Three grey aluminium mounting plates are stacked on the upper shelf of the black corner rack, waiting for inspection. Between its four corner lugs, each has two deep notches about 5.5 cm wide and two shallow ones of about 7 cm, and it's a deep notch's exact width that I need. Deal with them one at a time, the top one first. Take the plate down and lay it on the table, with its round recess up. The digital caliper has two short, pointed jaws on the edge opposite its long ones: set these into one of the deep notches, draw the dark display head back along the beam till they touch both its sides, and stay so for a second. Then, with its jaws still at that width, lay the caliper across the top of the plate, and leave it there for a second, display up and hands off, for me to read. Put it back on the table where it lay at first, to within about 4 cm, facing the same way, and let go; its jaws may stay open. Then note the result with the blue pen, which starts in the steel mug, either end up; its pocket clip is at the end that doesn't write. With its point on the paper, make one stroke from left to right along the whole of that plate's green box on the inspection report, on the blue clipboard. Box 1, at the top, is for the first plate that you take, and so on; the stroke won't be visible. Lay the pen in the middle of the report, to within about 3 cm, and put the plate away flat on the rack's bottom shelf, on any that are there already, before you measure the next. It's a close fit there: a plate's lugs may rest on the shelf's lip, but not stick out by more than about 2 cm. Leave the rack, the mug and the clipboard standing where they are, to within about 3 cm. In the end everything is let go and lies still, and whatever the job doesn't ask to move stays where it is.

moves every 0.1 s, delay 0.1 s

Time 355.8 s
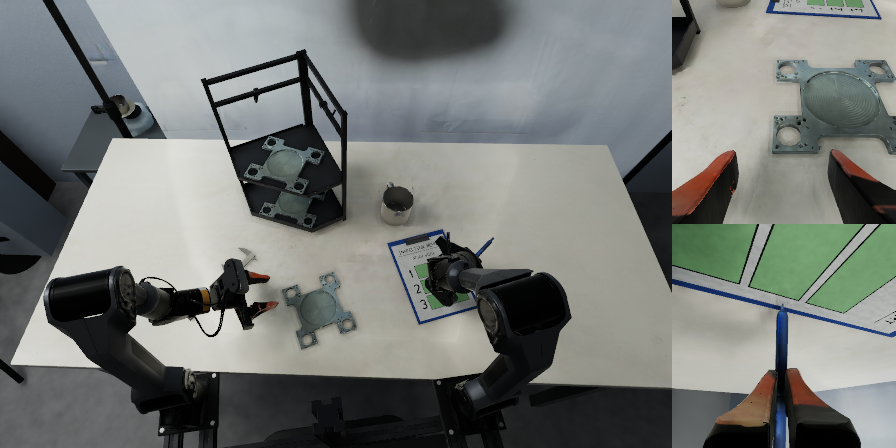C559 R579718357553571546437497577008 L455721336579553531537499407064

R512503490497503497493
R512503490497503497493
R512503489497503497493
R512503489497503497493
R512495490497503497493
R512487490497503497493
R509485490497507501493
R505483494499511505493
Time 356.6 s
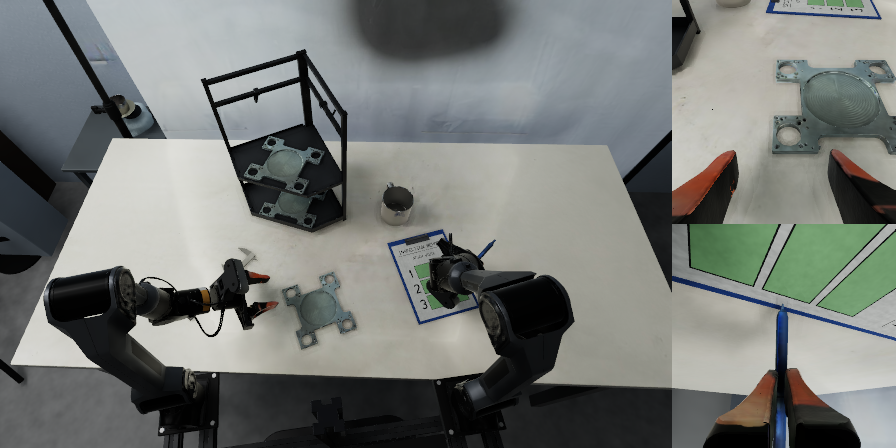C559 R580718354554572543437500578008 L455721336579553531537499407064

R498487498501519511493
R493491500502526516493
R489496499502532521493
R487500498501534524493
R486503497500535525493
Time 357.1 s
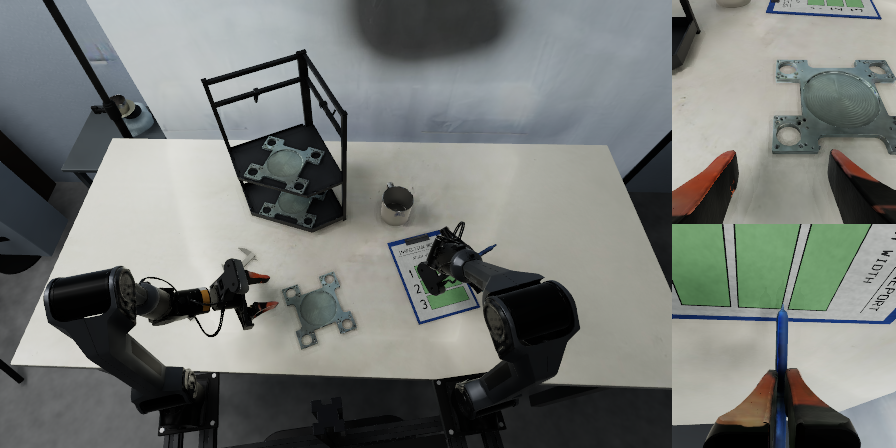C559 R576716354548582533458488590008 L455721336579553531537499407064

R484504496500535526493
R483504496500535526493
R482504496500535526493
R481504498500536527493
R480504499500536528493
